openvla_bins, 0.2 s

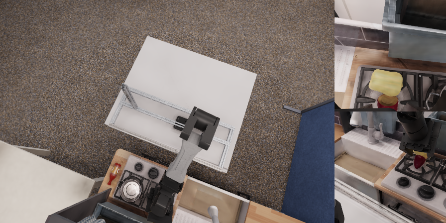R -38 402 911, -25 74 62, -96 -28 -5, 59. Camera 1036, 0 -26 -97

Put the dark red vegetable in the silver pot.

128 130 133 130 128 129 202
